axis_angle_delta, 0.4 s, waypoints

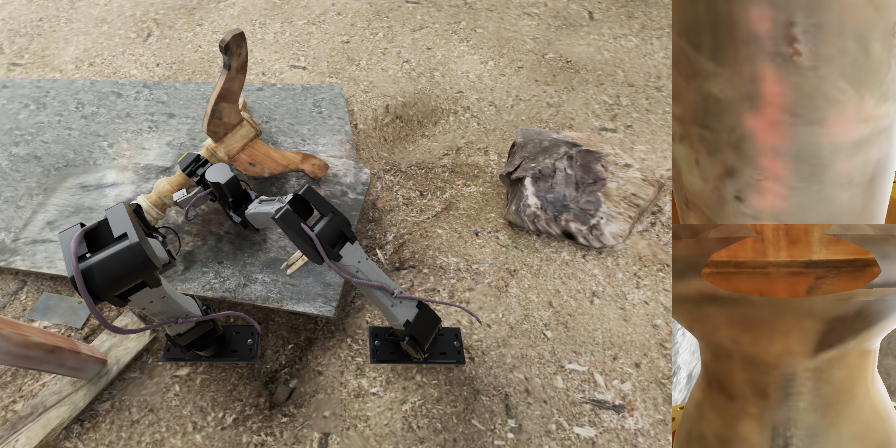R 429 334 90, 64 75 -13, -5 21 98, 73. L 278 469 58, 59 65 -47, 21 44 87, 78. Camera -157 -47 838, 49 0 -87, 1 -100 0

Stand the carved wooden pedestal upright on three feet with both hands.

right position: -0.6 -0.9 5.8; rotation: 0.95 -0.19 0.26 8.2; gripper: 3.2
left position: -0.9 -1.2 6.3; rotation: 0.71 0.60 0.38 3.5; gripper: 3.7
